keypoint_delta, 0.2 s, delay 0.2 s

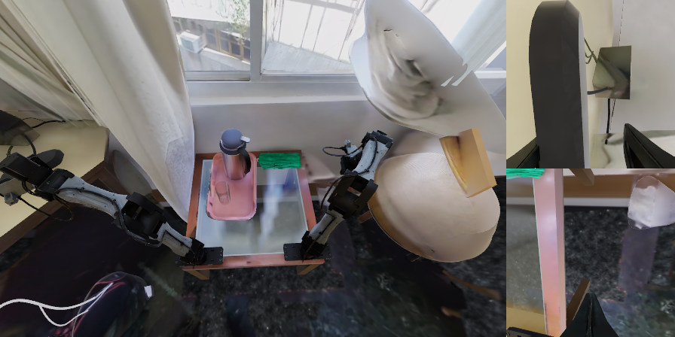R 395 815 505, -21 97 15, 98 20 7, 0. L -735 607 391, -80 33 49, -23 -94 26, 56. Camera 984, 0 84 54, 100 0 0

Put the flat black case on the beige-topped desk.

R500500500 L501504503505558495532548467
